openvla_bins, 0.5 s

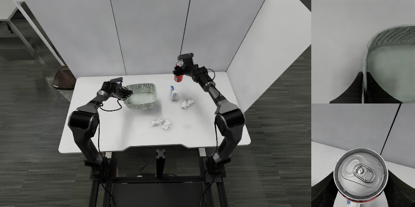R 146 -215 966, -27 -35 90, 94 -30 17, 57. L -199 -46 1048, 14 17 98, 98 -13 -11, 3. Camera 1007, -1 -52 -86

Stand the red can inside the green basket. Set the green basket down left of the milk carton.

72 130 107 129 115 104 41 140 96 148 128 145 155 0
